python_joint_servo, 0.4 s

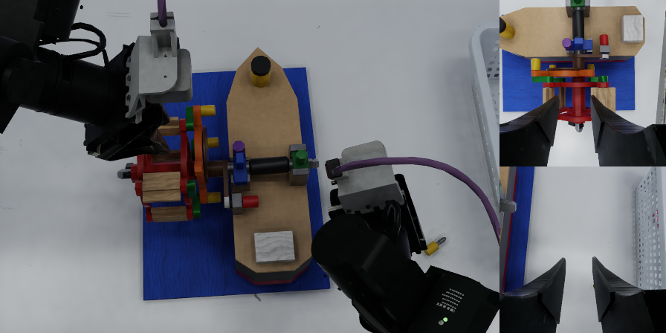R joints 56 65 37 -15 50 12, 254 -154 135, 89 -4 -44, 14 -92 36, 30. L joints -19 91 87 -60 44 56, 297 99 223, 7 -77 -64, -100 -7 -2, 33. Camera 4 4 860, 37 0 -93, 2 -100 1
right.servo_j([0.974, 1.140, 0.649, -0.267, 0.870, 0.208])
right.gripper.move(0.030)
left.servo_j([-0.334, 1.580, 1.520, -1.055, 0.771, 0.981])
left.gripper.move(0.033)

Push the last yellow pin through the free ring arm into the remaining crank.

right.servo_j([0.922, 1.246, 0.677, -0.565, 0.982, 0.759])
left.servo_j([-0.368, 1.487, 1.316, -0.922, 0.750, 0.921])
